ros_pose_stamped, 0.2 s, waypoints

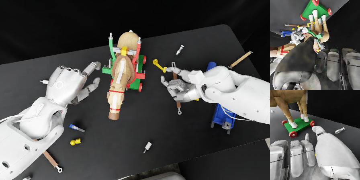R 534 -146 80, 81 58 -7, 43 -51 75, 27, tips -40 -83 194, -37 -115 194, -18 -80 94, 2 -81 88, 23 -81 82. L 529 106 203, 50 -55 -67, 67 -24 70, 26, tips -40 82 194, -39 116 194, -17 77 97, 3 78 91, 24 78 85. Camera 265 36 727, 33 -7 -94, -21 -98 0
right_pose: {position: {x: 0.5340, y: -0.1458, z: 0.0802}, orientation: {x: 0.544, y: 0.491, z: 0.676, w: 0.075}}
right_gripper: {position: 0.0268}
right_thumb: {thumb_x: -0.0402, thumb_y: -0.0826, thumb_z: 0.1938}
right_index: {index_x: -0.0370, index_y: -0.1154, index_z: 0.1939}
right_middle: {middle_x: -0.0183, middle_y: -0.0797, middle_z: 0.0939}
right_ring: {ring_x: 0.0018, ring_y: -0.0806, ring_z: 0.0878}
right_little: {little_x: 0.0230, little_y: -0.0812, little_z: 0.0818}
left_pose: {position: {x: 0.5286, y: 0.1056, z: 0.2034}, orientation: {x: 0.784, y: 0.468, z: 0.082, w: 0.400}}
left_gripper: {position: 0.0264}
left_thumb: {thumb_x: -0.0400, thumb_y: 0.0820, thumb_z: 0.1939}
left_index: {index_x: -0.0387, index_y: 0.1157, index_z: 0.1944}
left_middle: {middle_x: -0.0172, middle_y: 0.0773, middle_z: 0.0974}
left_ring: {ring_x: 0.0026, ring_y: 0.0776, ring_z: 0.0914}
left_little: {little_x: 0.0241, little_y: 0.0783, little_z: 0.0850}

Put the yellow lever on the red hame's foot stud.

right_pose: {position: {x: 0.5370, y: -0.1526, z: 0.0682}, orientation: {x: 0.625, y: 0.406, z: 0.665, w: 0.049}}
right_gripper: {position: 0.0292}
right_thumb: {thumb_x: -0.0400, thumb_y: -0.0829, thumb_z: 0.1937}
right_index: {index_x: -0.0368, index_y: -0.1149, index_z: 0.1937}
left_pose: {position: {x: 0.5288, y: 0.1055, z: 0.2036}, orientation: {x: 0.784, y: 0.468, z: 0.082, w: 0.400}}
left_gripper: {position: 0.0291}
left_thumb: {thumb_x: -0.0397, thumb_y: 0.0826, thumb_z: 0.1937}
left_index: {index_x: -0.0385, index_y: 0.1152, index_z: 0.1942}
left_little: {little_x: 0.0240, little_y: 0.0784, little_z: 0.0850}
